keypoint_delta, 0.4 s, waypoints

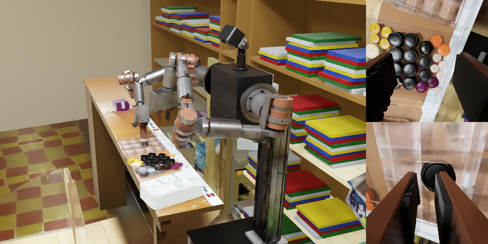R -191 738 1833, 11 94 -33, -32 35 88, 12. L -88 596 1674, -16 97 20, 78 -1 63, 44. Camera 797, 0 34 94, 100 0 0

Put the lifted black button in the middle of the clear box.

R493436523502499497499502505 L500500500496500497503500503
